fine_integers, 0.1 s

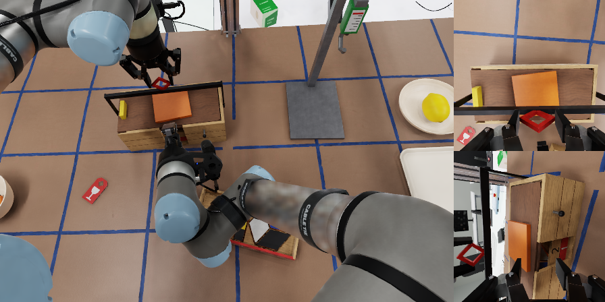R 528 147 139, 83 17 -54, -53 -10 -84, 50. L 639 172 217, 0 -1 -100, 8 -100 1, 51. Camera 177 -12 798, 42 4 -91, -2 -100 -5
52836,14658,13934,-17364,14254,-7814,5046,63916,17219,21677,31327,1289,-4,5093

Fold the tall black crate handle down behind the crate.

52837,14658,13918,-17360,14250,-7811,5009,64424,17261,21679,31354,1294,-744,1119
